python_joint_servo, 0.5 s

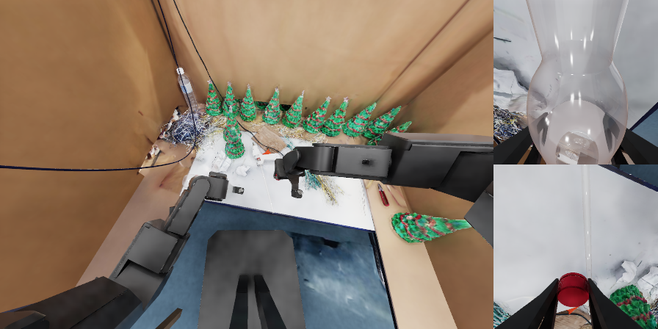R joints -54 35 91 -110 73 60 -32, 452 -104 87, 8 25 -97, -11 97 24, 32. L joints 4 -12 -24 102 -24 -73 -78, 434 164 31, 39 29 -87, -92 18 -35, 59. Torso joints 25. Base. Camera 217 27 592, 50 0 -87, 0 -100 0
right.servo_j([-0.940, 0.619, 1.597, -1.913, 1.279, 1.041, -0.556])
right.gripper.move(0.032)
left.servo_j([0.067, -0.208, -0.412, 1.779, -0.421, -1.266, -1.365])
left.gripper.move(0.059)
torso.move(0.025)
base.move(0.000, 0.000, 0.000)

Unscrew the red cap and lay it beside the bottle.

right.servo_j([-0.931, 0.604, 1.605, -1.901, 1.279, 1.042, -0.554])
right.gripper.move(0.027)
left.servo_j([0.062, -0.187, -0.410, 1.778, -0.421, -1.268, -1.364])
left.gripper.move(0.053)
